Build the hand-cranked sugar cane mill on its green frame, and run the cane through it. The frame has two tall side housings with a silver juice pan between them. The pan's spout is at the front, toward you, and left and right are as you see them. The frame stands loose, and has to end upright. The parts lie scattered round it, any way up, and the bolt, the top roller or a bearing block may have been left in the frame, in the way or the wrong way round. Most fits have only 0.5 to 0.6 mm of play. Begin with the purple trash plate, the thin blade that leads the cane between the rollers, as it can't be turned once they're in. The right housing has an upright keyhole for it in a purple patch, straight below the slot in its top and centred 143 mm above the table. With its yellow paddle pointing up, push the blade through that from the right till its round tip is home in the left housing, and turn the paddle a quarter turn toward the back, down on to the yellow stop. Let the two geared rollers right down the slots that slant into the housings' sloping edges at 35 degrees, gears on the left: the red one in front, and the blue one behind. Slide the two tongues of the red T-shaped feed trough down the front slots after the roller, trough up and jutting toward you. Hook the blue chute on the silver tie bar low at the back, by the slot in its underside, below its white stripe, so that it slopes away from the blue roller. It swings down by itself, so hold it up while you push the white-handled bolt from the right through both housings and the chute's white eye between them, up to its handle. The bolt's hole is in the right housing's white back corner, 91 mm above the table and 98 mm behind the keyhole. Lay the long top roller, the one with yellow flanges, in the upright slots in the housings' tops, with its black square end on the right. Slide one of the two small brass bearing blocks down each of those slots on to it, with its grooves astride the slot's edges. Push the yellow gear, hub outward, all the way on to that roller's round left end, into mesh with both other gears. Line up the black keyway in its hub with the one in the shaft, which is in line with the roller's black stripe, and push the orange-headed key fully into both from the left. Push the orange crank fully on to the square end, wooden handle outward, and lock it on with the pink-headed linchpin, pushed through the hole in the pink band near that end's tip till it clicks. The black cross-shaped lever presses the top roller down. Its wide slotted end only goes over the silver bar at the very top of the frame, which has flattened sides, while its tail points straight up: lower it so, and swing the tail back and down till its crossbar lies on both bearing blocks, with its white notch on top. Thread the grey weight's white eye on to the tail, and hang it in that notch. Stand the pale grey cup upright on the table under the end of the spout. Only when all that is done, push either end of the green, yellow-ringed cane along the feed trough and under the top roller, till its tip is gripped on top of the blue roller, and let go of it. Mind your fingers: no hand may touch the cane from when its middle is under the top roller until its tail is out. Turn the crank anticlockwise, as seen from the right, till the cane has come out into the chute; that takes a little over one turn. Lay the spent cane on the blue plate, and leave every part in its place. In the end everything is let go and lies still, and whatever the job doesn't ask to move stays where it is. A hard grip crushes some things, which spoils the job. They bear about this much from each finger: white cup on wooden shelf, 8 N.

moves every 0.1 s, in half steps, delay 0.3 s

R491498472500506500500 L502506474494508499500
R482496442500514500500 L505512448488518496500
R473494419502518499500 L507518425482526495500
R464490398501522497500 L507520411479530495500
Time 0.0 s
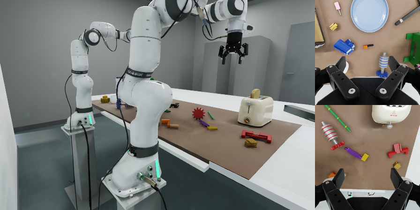C513 R603499481496600496567500426088e508449418 L461500645497600496558498419087e372448573

R457488391502524496500 L505518405478530493500
R455490392501524494500 L502514404478530493500
R454494394501524494500 L501512407478530493500
R458498396501524494500 L503512408477532491500
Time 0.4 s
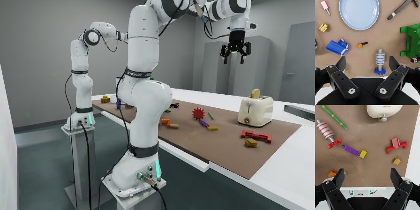C513 R602498472495600496561500421088e505448414 L463503637497599489549492413087e372448572

R460500399501524494500 L505512412477532491500
R463500400500524493500 L509514414477532491500
R464500398502524492500 L512514414477532491500
R464500401502522492500 L513514416478530493500
